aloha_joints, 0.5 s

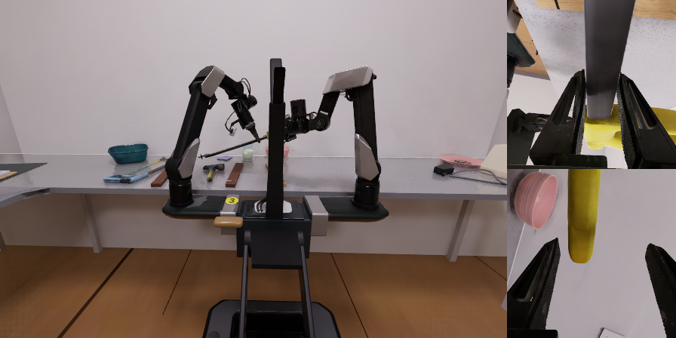R joints 65 99 -26 -65 -44 -103, 259 -41 233, 90 39 -21, 7 34 94, 61. L joints -34 114 -96 54 -23 -134, 287 58 184, -7 -50 -86, 99 8 -13, 22. Camera -787 40 389, 95 3 -31, 4 -100 0
[-0.598, 1.985, -1.684, 0.938, -0.396, -2.340, 0.25, 1.138, 1.724, -0.453, -1.134, -0.762, -1.806, 0.69]

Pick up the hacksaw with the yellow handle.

[-0.600, 1.963, -1.687, 0.922, -0.394, -2.340, 0.00, 1.134, 1.724, -0.456, -1.134, -0.758, -1.806, 0.70]
